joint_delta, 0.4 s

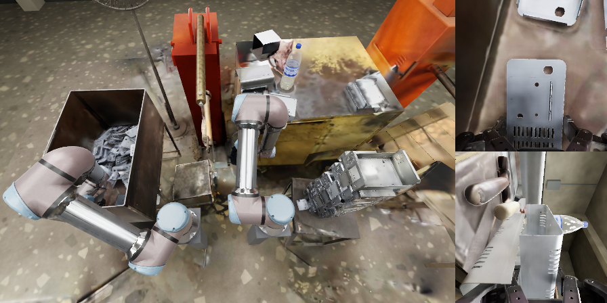R joints 83 -27 114 -267 -126 90, 606 -312 74, 72 -69 -1, 1 0 100, 50. L joints 148 -36 103 -152 -86 221, 172 780 -206, -12 -3 -99, 31 -95 0, 83. Camera -181 8 1013, 50 -3 -87, -7 -100 0

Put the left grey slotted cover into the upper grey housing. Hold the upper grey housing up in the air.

R500500500500500500459 L500503499498500500501
